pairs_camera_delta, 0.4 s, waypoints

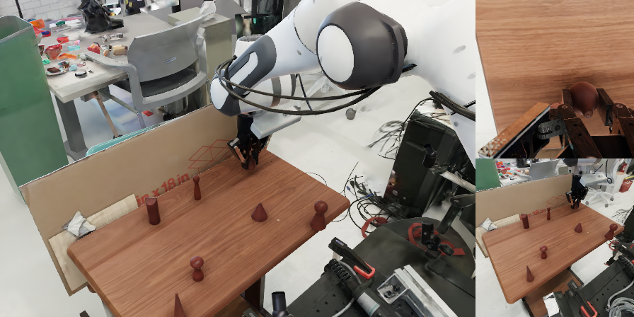R 33 10 1124, 0 81 59, -77 38 -52, 31. Camera 713, 0 -80 -60

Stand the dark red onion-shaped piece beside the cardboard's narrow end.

position x=+0 y=+5 z=+11 rotation rx=+0.9 ry=-0.1 rz=-0.7 grip=-31
